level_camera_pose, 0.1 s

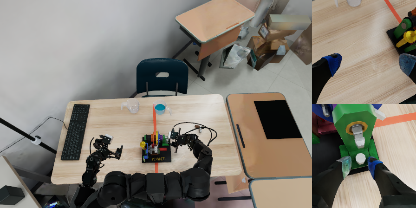R 59 1208 414, -72 66 19, 21 -6 98, 26. L -254 1043 344, 29 67 68, 92 1 -40, 91. Camera 1242, -1 87 50, 100 2 0
R515802353428566519521494598026 L436761336529567568592501460091

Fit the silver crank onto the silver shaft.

R515801354427566520521494598027 L436761336529567568592501460092
